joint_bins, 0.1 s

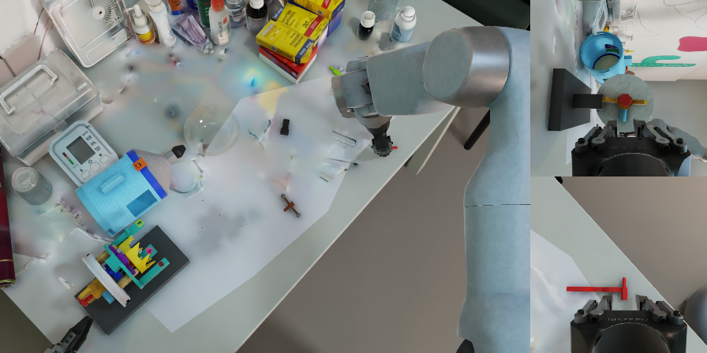R joints 41 57 -145 80 -106 25 29, 414 -494 27, -14 -22 -97, -87 50 1, 35. L joints 12 -31 90 -69 -135 23 70, 440 185 121, 38 -92 -2, 1 -1 100, 25. Camera 126 24 1280, 28 -21 -94, -59 -81 0

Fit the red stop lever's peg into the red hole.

127 128 128 127 128 128 128 76 128 128 128 128 128 128 128 64
